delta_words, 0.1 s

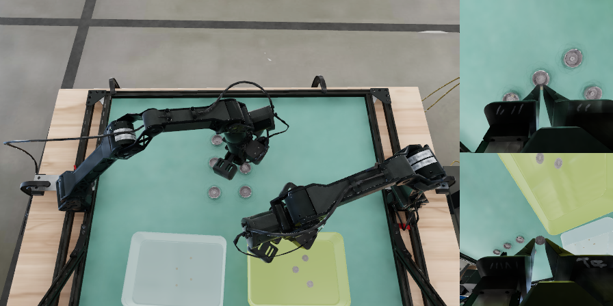R 86 883 208, -19 97 16, -54 3 -84, 16. L 23 972 416, 15 98 -11, -53 -2 -85, 5. Camera 1017, -1 91 41, 100 1 0

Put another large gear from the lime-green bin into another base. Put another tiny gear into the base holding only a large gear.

R right 0 close 5 L right 7 down 10 near 5 tipaway 0 close 5
